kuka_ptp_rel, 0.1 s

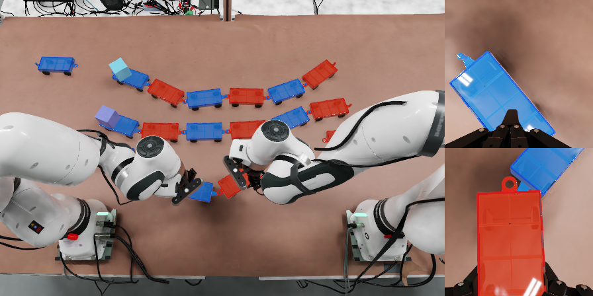R joints 49 12 22 -144 14 162 -65, 142 -51 79, -10 18 -98, 85 52 1, 72. L joints -36 3 -40 -163 -30 169 95, 107 164 58, -11 -13 -99, -63 77 -3, 0. Camera -93 17 1041, 34 1 -94, 0 -100 -1

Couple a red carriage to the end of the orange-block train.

R: PTP_REL {A1 0.12, A2 0.46, A3 -0.09, A4 0.00, A5 -0.25, A6 0.49, A7 0.22}
R: GRIP(32.4)
L: GRIP(0.4)
